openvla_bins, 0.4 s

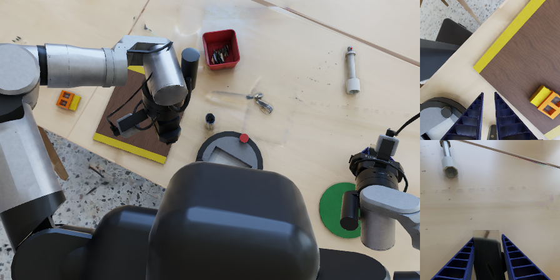R 444 31 946, 37 -50 79, 93 25 -28, 42. L -120 -10 925, -16 46 87, -41 -84 37, 19. Camera 983, 0 -22 -98

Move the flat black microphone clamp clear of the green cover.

144 128 126 117 124 145 0 86 111 135 129 148 156 45
